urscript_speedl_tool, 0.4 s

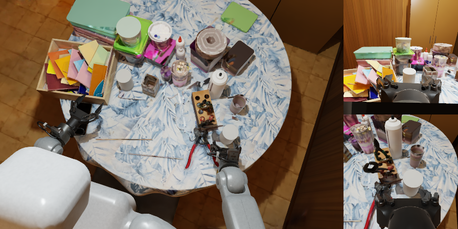R 223 1248 268, 7 79 61, 99 -1 -10, 80. L -337 1193 446, 46 27 85, 88 -2 -47, 89. Camera 1391, 0 95 30, 100 0 0

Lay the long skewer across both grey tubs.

speedl(in_tool([0.002, 0.042, 0.003, -0.07, 0.03, 0.10]), a=5) # right
rq_move(1) # right
speedl(in_tool([0.000, 0.000, 0.000, 0.00, 0.00, 0.00]), a=5) # left
rq_move(0) # left
